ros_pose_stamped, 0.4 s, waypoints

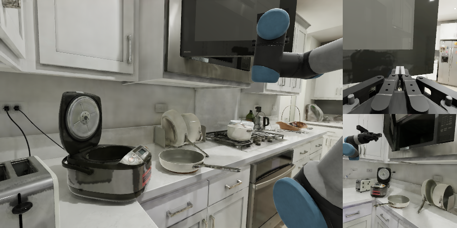R 324 -183 627, 43 -90 9, -90 -43 0, 1. Camera -21 568 393, 80 -59 -9, -59 -81 3
pose: {position: {x: 0.3241, y: -0.1826, z: 0.6268}, orientation: {x: 0.572, y: -0.358, z: 0.624, w: 0.394}}
gripper: {position: 0.0013}

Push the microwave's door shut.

pose: {position: {x: 0.3636, y: -0.2253, z: 0.6420}, orientation: {x: 0.575, y: -0.353, z: 0.629, w: 0.386}}
gripper: {position: 0.0000}
